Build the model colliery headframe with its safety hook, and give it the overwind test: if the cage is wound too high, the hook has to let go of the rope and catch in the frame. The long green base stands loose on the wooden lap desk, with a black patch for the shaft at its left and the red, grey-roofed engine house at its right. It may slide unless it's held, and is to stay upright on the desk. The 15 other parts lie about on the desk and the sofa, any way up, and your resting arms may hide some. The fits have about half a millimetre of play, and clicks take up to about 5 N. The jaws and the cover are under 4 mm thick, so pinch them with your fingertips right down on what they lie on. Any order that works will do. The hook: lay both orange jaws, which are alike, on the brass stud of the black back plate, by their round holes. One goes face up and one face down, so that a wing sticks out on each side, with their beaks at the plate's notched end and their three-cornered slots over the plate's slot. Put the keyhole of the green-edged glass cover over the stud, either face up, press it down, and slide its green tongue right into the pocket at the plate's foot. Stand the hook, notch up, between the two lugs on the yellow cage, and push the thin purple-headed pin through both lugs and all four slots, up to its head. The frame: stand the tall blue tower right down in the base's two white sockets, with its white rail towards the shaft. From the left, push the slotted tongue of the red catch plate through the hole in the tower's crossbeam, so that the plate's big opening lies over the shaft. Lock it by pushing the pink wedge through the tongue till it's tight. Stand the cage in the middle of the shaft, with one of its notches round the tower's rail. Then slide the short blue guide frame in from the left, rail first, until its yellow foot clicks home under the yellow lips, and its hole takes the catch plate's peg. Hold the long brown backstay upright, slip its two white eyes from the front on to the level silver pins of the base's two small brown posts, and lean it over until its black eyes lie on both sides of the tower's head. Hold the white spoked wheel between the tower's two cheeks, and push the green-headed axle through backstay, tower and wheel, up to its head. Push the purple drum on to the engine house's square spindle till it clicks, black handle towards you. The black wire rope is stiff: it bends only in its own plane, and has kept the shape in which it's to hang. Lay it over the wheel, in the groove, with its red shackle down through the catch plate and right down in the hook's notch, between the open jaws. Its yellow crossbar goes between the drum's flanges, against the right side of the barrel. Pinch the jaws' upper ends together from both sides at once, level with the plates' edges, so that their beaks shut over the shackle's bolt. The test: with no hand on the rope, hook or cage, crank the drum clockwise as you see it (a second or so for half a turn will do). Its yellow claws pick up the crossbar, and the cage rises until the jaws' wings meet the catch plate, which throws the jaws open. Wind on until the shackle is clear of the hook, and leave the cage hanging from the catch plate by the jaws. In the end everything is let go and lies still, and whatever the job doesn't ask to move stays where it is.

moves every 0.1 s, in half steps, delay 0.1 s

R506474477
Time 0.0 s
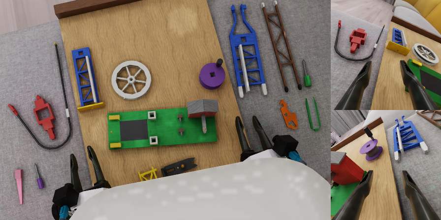C579 R540685283475528593590543511038e557647208 L454681265473522594587463534038e469648189

R513450453
R511470465
R506494489
hold
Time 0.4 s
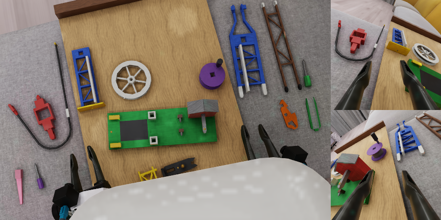C579 R542678277475528593589543511038e559645201 L454681265473522594587463534038e469648189

hold
R500498500e500500500
R493492505505496497500e499502504
R482482513513492494500e500504510
R470468522519488493500e500506516
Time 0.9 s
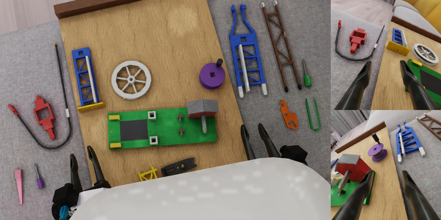C579 R541677278474526593590542513038e559645201 L454681265473522594587463534038e469648189

R462458525524486489500e499506520
R451446527530482486500e500508524
R443438528537480485500e499508530
R438428525543478484500e499508534
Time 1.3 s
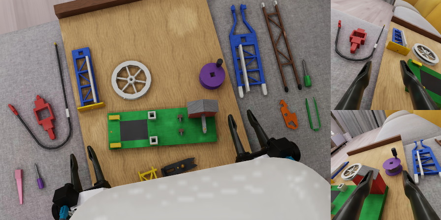C579 R532668283465511593591529530038e559646206 L454681265473522594587463534038e469648189

R430418520549476483500e498508538
R425410513553474482500e498506542
R421404500560472481500e499506544
R419402488565470482500e499504546
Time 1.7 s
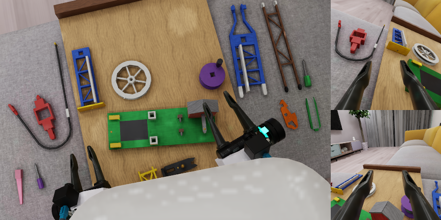C579 R518651286448484584585502552038e559648213 L454681265473522594587463534038e469648189

R417404473569470482500e497500550
R417406457574468481500e498498552
R420412441578466479500e498496552
R426422428582466482500e496492554
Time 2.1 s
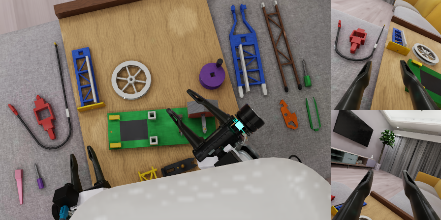C579 R500632279428457554569460560038e559648224 L454681265473522594587463534038e469648189

R434438415584466482500e498488554
R441454406584464480500e498486554
R450472401586464481500e496482554
R460494401588464481500e496480552
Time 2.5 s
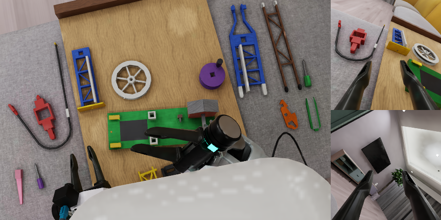C579 R487620261413451503547420537038e558645235 L454681265473522594587463534038e469648189

R472514405588462481500e498476552
R485530413586462479500e499472550
R495544424586464479500e499470546
R505556442584466478500e499468544
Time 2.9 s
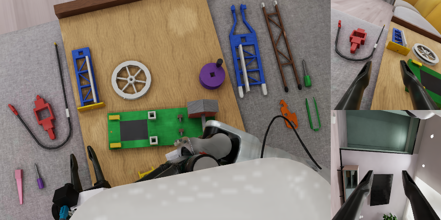C579 R482624242414479454529405489038e558640245 L454681265473522594587463534038e469648189

R514566458582466478500e500466542
R522570475578468477500e500466538
R527570494577470475500e501466535
R531568509574474477500e499466532
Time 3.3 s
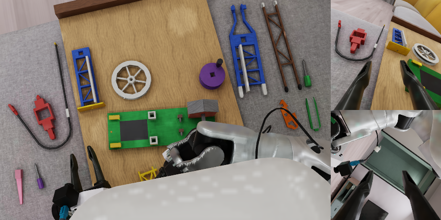C579 R485638234428527436522422441038e558634253 L454681265473522594587463534038e469648189

R533562523570476478500e502466529
R535556534566478478500e500466526
R534546542562480477500e501466522
R534536545556482478500e501468520
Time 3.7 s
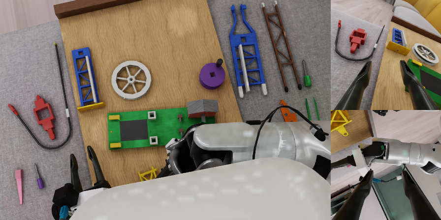C579 R492651240446568450524456414038e558627259 L454681265473522594587463534038e469648189

R529528547551484481500e502472516
R527522547547488485500e502474514
R524516542541490486500e502476510
R521510537532492487500e503480509
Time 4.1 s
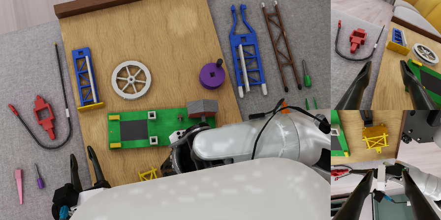C579 R498657249460588474529485405038e558621262 L454681265473522594587463534038e469648189

R516506531526492490500e501486506
R513502522519494495500e503490505
R508500511510498498500e502492502
R503500505e500496502
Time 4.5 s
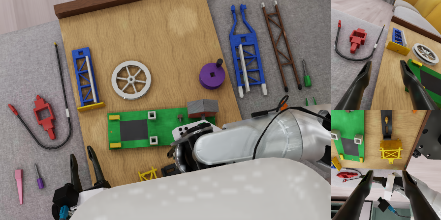C579 R501658255466593488532499405038e558618263 L454681265473522594587463534038e469648189

hold
hold
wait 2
R496514501e494506497
R485550504500502502500e485524490
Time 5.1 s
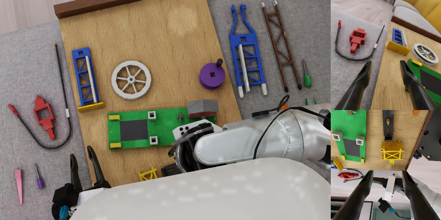C579 R501659255467594489532500405038e558619263 L454681265473522594587463534038e469648189

R478588501e477544480
R483610491e472554473
R491604482498498498500e474550470
R499570482499496496500e481534477
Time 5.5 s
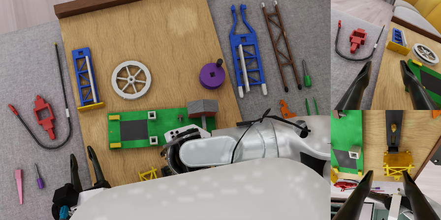C579 R497676256466593490531501405038e554626260 L454681265473522594587463534038e469648189

R500528488e491514491
R499506496
hold
hold
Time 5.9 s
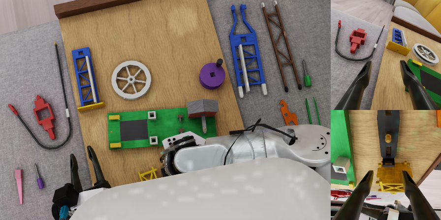C579 R497682254467594489533501406038e552630257 L454681265473522594587463534038e469648189

hold
R500502498498500500492
R500504498498500500492
R500506498500502500495
R500506498
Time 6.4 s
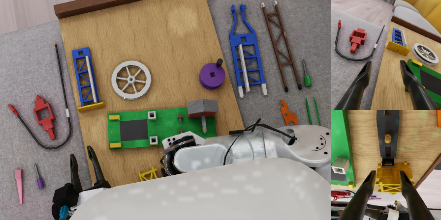C579 R497683254467594489533500405031e552630257 L454681265473522594587463534038e469648189

hold
R500504500e495490507
R498504500e493488509
R497504504
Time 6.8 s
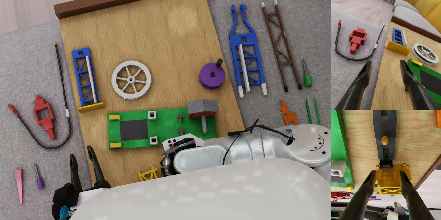C579 R497684253467594489532500405030e552629258 L454681265473522594587463534038e469648189

R498504502
R500504500
R500506498
R500504500
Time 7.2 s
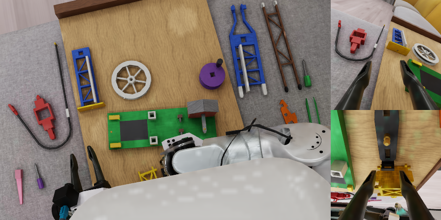C579 R497685254467594489532500405030e551629258 L454681265473522594587463534038e469648189

R498504500
R498504500e493492507
R500506498e493490507
R500504502
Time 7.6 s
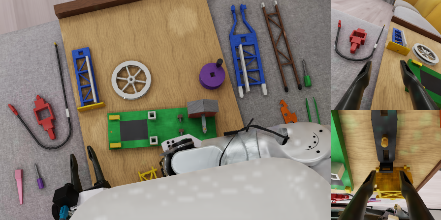C579 R497686253467594489532500405030e550629258 L454681265473522594587463534038e469648189

R498504502
R498504502
hold
R500504498
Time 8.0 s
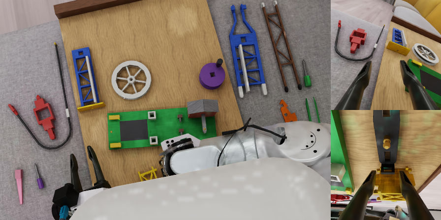C579 R496686254467594489532500405030e549628259 L454681265473522594587463534038e469648189

R498506498
R498506500
R498506500
R500506500
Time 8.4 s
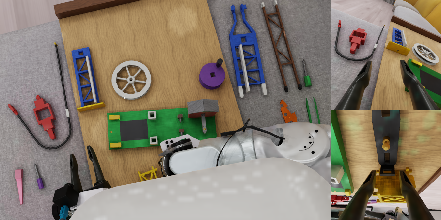C579 R496687254467594489532500405030e549628258 L454681265473522594587463534038e469648189

R500504498e493492505
R500504498e491490507
R497500504500500500469
R500500502500500500469
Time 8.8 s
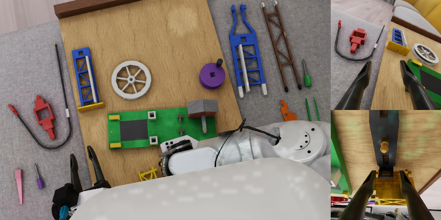C579 R496688253467594489532500405025e548628259 L454681265473522594587463534038e469648189

R500500502500500500482
R500500502500500500482
R500500502500500500482
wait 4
R500492498
R500484500
R502468502
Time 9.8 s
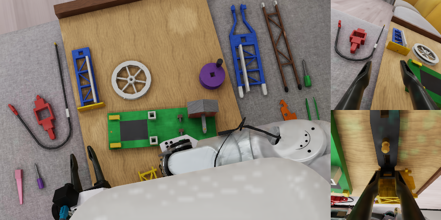C579 R496687253467594488533500405019e548627259 L454681265473522594587463534038e469648189

R504458503
R513444506
R521432509
R513458510
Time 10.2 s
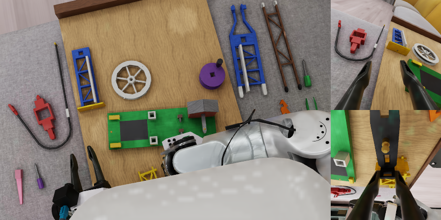C579 R498677253467594488533499405019e551623262 L454681265473522594587463534038e469648189

R503488505
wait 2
Re500500500
R501500496496502499490e500500500
R497498491491502503490e500500500
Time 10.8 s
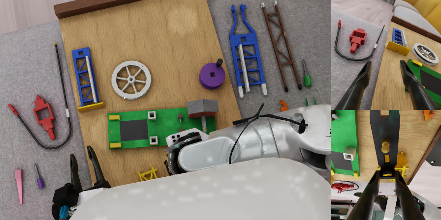C579 R499674254467594488532499405019e553620263 L454681265473522594587463534038e469648189

R494496487489504504490e500498500
R492494483485504506490e498498500
R489494476481504507490e498498500
R488492474477506507490e498500500
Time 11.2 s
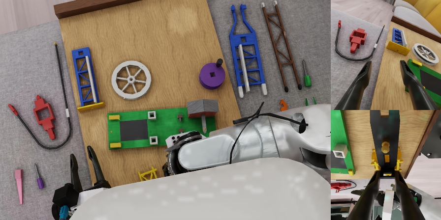C579 R497673251463591480529491405019e553620263 L454681265473522594587463534038e469648189

R484488471474508508490e498498502
R480484469472510510490e498498502
R480480469470512510490e498498502
R478478470468516511490e498498502
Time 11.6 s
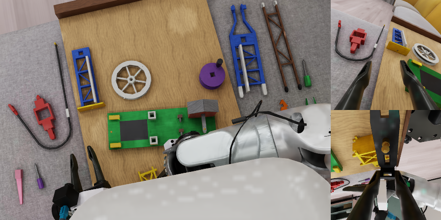C579 R494670244456583465524474407019e553620263 L454681265473522594587463534038e469648189

R476474472466518513490e498498502
R473470476464520513490e498498502
R471466479462522512490e496496501
R468464483462524512490e496496501
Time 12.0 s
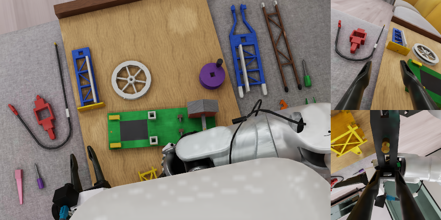C579 R488664239442566453514451414019e552619264 L454681265473522594587463534038e469648189

R467464489460528512490e496498501
R466462497460532510490e496496501
R467462505460534510490e496496501
R465464515460538508490e496496501
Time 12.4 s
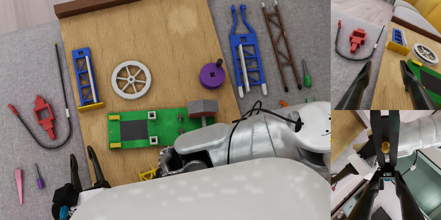C579 R481655237426546450502428431019e551618264 L454681265473522594587463534038e469648189

R466468523461540506490e496496501
R467472529461544504490e496496501
R472476538461546502490e496496501
R475484545462548498490e496496501
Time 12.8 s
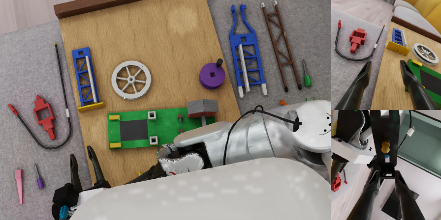C579 R474649243411529466488411457019e551617264 L454681265473522594587463534038e469648189

R478490551464550497490e496496501
R484498554464550495490e496496501
R491508557465552491490e496496501
R499516559468552487490e496496501
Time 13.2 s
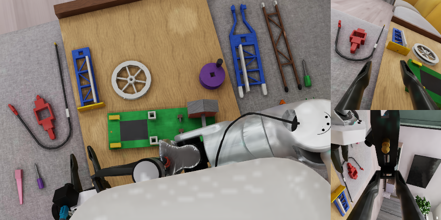C579 R470647255404526494474404491019e550617265 L454681265473522594587463534038e469648189

R506522557468552483490e496496501
R514528557468552481490e496496501
R521536552471552477490e496496501
R529542547471552475490e496496501
